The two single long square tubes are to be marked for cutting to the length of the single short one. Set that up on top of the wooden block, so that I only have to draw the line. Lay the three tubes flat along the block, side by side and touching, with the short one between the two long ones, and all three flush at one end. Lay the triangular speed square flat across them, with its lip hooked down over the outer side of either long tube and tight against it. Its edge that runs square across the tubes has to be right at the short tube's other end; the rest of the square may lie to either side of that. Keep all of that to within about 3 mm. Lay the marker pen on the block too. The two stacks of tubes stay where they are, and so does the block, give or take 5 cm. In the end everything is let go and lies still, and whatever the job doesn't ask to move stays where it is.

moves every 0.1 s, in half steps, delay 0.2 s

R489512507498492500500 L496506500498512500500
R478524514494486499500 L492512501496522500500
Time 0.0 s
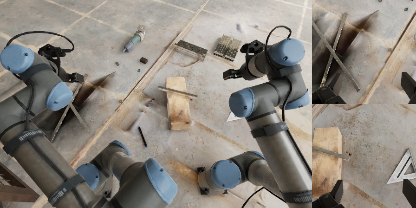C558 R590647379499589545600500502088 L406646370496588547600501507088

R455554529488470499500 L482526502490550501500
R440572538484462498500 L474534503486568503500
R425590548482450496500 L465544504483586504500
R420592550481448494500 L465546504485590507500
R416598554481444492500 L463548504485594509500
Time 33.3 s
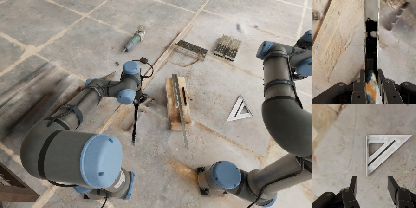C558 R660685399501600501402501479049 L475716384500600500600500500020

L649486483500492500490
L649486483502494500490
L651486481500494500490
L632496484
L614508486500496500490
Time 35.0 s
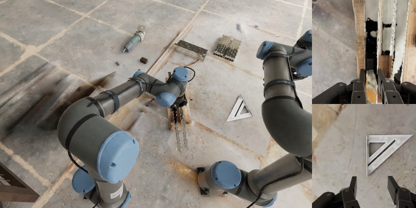C558 R660685399501600501402501479049 L529718377500600500600500507020

L504520500
L502512498
L502506498
hold
L502502500500498500514
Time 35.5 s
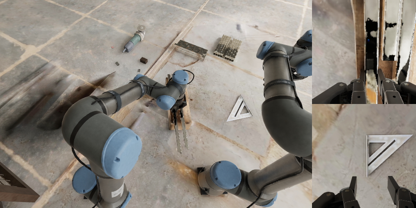C558 R660685399501600501402501479049 L529723377500600500600500507020

L500500500500498500505
L500502500500500500505
hold
hold
hold
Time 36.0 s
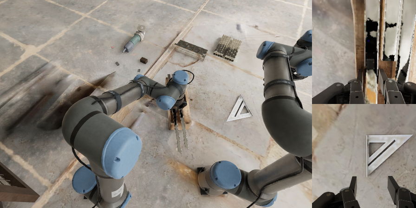C558 R660685399501600501402501479049 L529723377500600501600500508026

hold
L500486498
L500470500
L502450522
L503440549
L504454595500500500518
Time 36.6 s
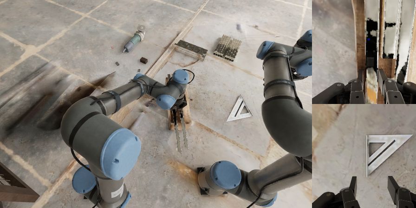C558 R660685399501600501402501479049 L529722377500600500600500508025

L505478627500500500518
L506494653500500500534
L506498655500500500521
L506500655500500500535
L504502655500500500522
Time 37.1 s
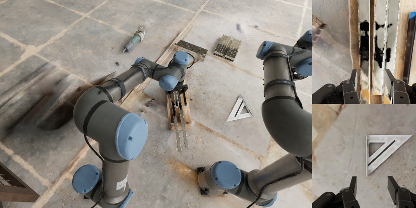C558 R660685399501600501402501479049 L530714402500600500600500507050

L503518625500500500526
L502532597500500500514
L501550548500500500508
L502552524
L502540504
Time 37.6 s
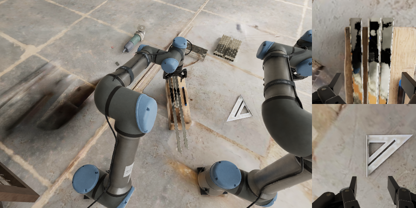C558 R660685399501600501402501479049 L531718431500600500600500507088

L500526500
L500510500500500500460
L500504500500500500460
L500500500500500500460
L500498500500500500460
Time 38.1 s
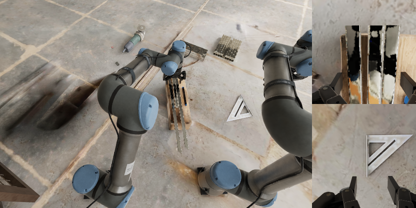C558 R660685399501600501402501479049 L531725432500600500600500507077

L500498500500500500460
L500498500500500500460
L500498500500500500460
hold
hold
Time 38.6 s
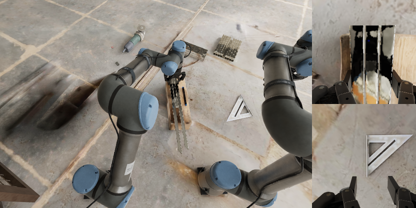C558 R660685399501600501402501479049 L531725432500600500600500507058

hold
L500498500500500500514
L500498500500500500512
L500496500500500500512
L500496500500500500505
L500482502
L502470502
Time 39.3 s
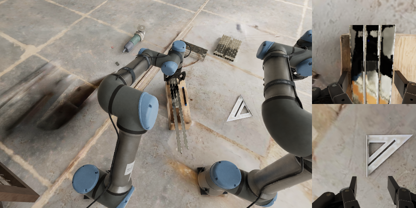C558 R660685399501600501402501479049 L531725432500600500600500507071

R502512500 L486444495
R502526500 L469428487
R502548500 L429424467
R500560500 L400436451
R502576500 L376446439
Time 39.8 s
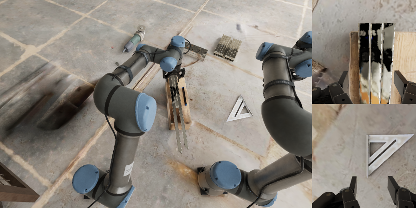C558 R660688399501600501402501479049 L527715430500600500600500507070

R502586498 L372448436
R502598498 L368452434
R502604498 L366452434
R502606500 L366452436
R502606498 L366452434
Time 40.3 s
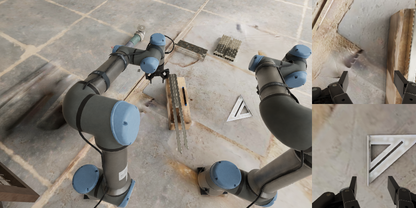C558 R660706399501600501402501479049 L499703416500600500600500507070

R502604498 L368452434
R502604498 L366452434
R502592498 L366452434
R502582498 L366454432
R502564496 L372454434
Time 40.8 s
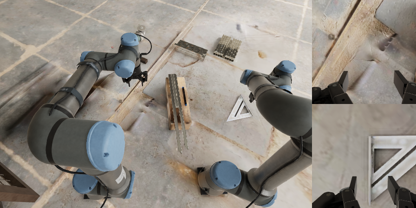C558 R660729399501600501402501479049 L469692401500600500600500507070

R502554498 L378456437
R500536498 L408468454
R500528498 L435478467
R500514498 L471490485
R500508498 L489496493
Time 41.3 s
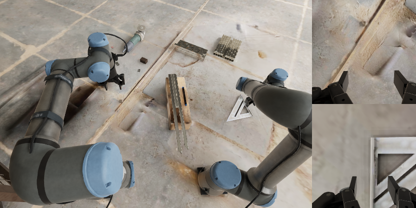C558 R661741399501600501402501479049 L442683388500600500600500507070

hold
hold
R500510498
R500520498
R498526498
R498526498
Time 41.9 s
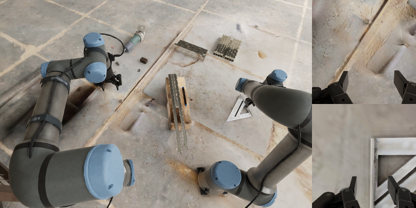C558 R661743399501600501402501479049 L440682387500600500600500507070

R498516498500502500460
R500508498500502500460
R500502498498500500460
R500500500498500500467
R500500500500500500482
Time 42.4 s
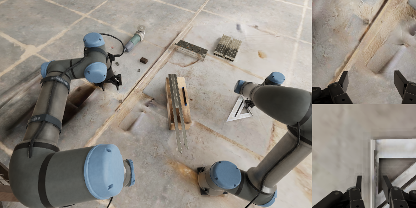C558 R661747399501600501402501480026 L440682387500600500600500507070

R500500502500500500492
hold
hold
hold
hold
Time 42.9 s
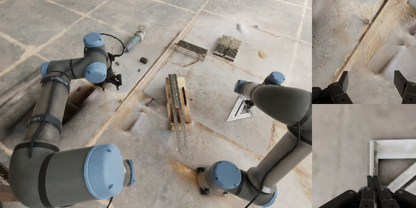C558 R661747399501600500402501479003 L440682387500600500600500507070

R498486500
R496474500
R478442502
R461418504502502500497
R427400507
R407400506502504502497
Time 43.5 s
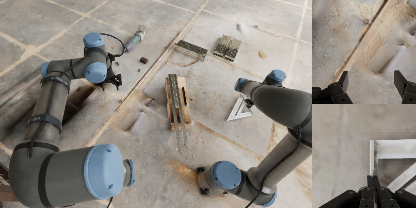C558 R658741399501600499402501479003 L440682387500600500600500507070

R383416508
R375428507500506502497
R362448508
R359456505500506502497
R355464505
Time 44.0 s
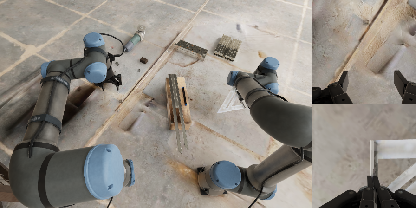C558 R635722400500600500402500482003 L440682387500600500600500507070

R354462507500506502497
R354462507
R354464507500506502497
R355474505502506502497
R353482507502506502497
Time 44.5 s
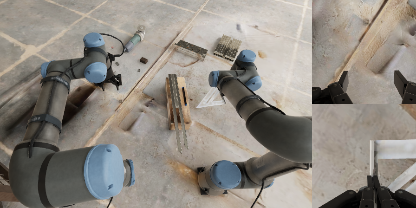C558 R602713402499600499401499486003 L440682387500600500600500507070

R351490507502504502497
R351496507500504502497
R351500507500506502497
R350502509500506502497
R368510508
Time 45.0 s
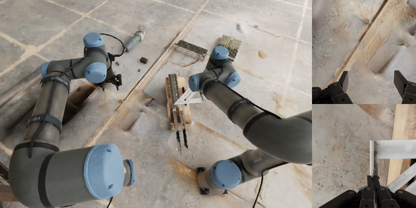C558 R568710403498600500401498490003 L440682387500600500600500507070

R387518506500504502497
R429524503
R460522502
R490514501
R496508500
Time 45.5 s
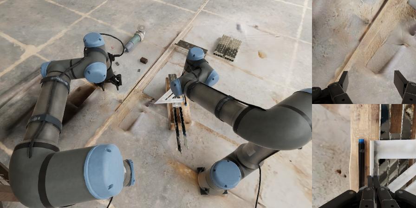C558 R543714405497600500400497493003 L440682387500600500600500507070

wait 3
R498502496
R497504494
R493510487500500496497
R493512485
R493516487
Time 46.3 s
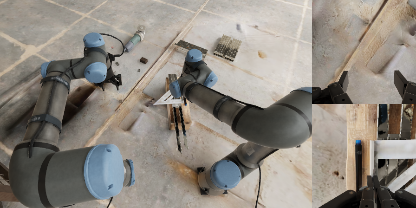C558 R542716404497600499400497493003 L440682387500600500600500507070

R497514494
R494510497
R496508498
R494504499
R496502500
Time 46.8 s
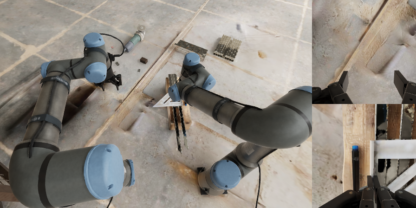C558 R541719402498600500400498493003 L440682387500600500600500507070

hold
hold
hold
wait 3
R500500500500500498514
R500500500500500498510
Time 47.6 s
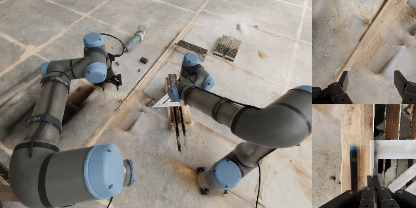C558 R540720402498600500400498493003 L440682387500600500600500507070

R500498500500500498510
hold
R500488500
R500480500
R500452500
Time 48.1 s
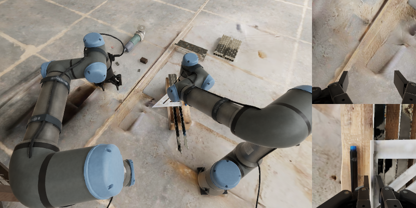C558 R540719402499600500400499493013 L440682387500600500600500507070

R500434500
R500414500502500500519
R500410500502500500519
R500404500500500500536
R500404500500500500524
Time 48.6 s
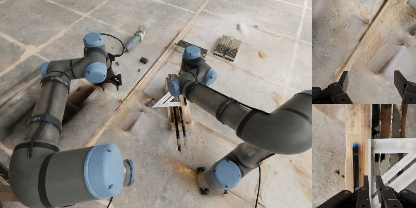C558 R540707402499600500400499493020 L440682387500600500600500507070

R500406500500500500534
R502406500500500498524
R500408500500500498532
R500412498500500498523
R500434498502500500521
